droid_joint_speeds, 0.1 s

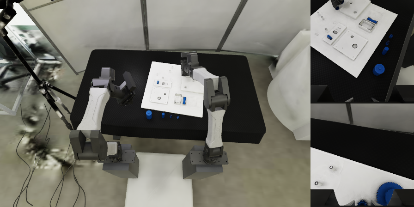R joints 10 127 91 -5 0 0, 556 -154 33, 73 13 -67, 17 -99 0, 28. L joints 0 75 65 -61 37 59, 259 178 168, 27 -61 -74, -91 -41 0, 30. Camera -175 28 955, 47 2 -88, 2 -100 -1

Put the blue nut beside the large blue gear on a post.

[0.00, 0.00, 0.00, 0.00, 0.00, 0.00, 1.00, 0.00, 0.00, 0.00, 0.00, 0.00, 0.00, 0.60]
